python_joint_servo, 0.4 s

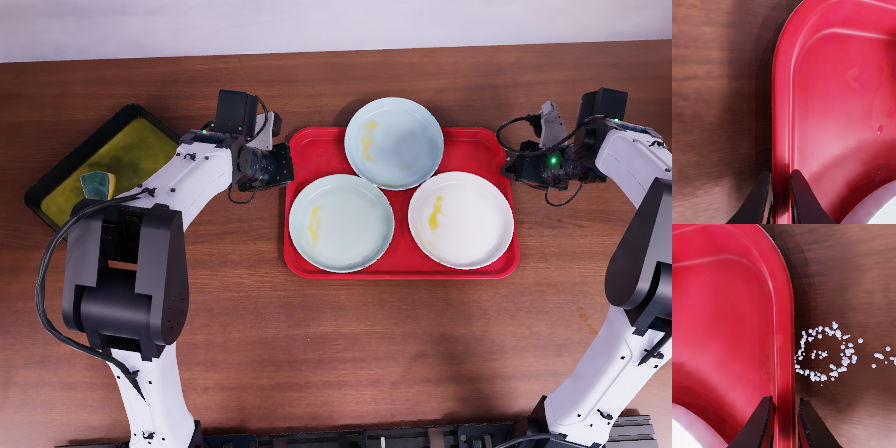R joints -17 124 85 -36 -27 -5, 457 -303 27, 35 37 -86, -6 -91 -42, 10. L joints -11 124 85 -27 20 -17, 472 102 28, 31 -41 -86, -3 -91 42, 10. Camera 67 27 789, 37 -1 -93, -4 -100 0
right.servo_j([-0.301, 2.162, 1.483, -0.637, -0.478, -0.089])
right.gripper.move(0.010)
left.servo_j([-0.194, 2.167, 1.481, -0.468, 0.342, -0.300])
left.gripper.move(0.010)

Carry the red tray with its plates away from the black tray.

right.servo_j([-0.299, 2.162, 1.487, -0.645, -0.487, -0.093])
right.gripper.move(0.025)
left.servo_j([-0.192, 2.167, 1.477, -0.463, 0.344, -0.301])
left.gripper.move(0.026)
